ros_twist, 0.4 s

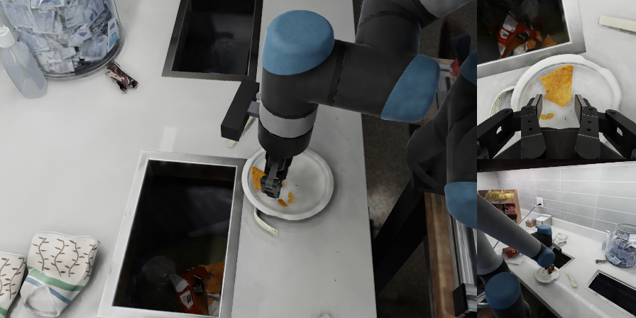R 292 97 29, 0 0 -100, -19 -98 0, 42. Camera 297 491 652, 8 -56 -83, -99 -15 0

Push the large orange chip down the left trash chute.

twist: {linear: {x: 0.000, y: 0.000, z: -0.010}, angular: {x: 0.00, y: 0.00, z: 0.00}}
gripper: {position: 0.042}
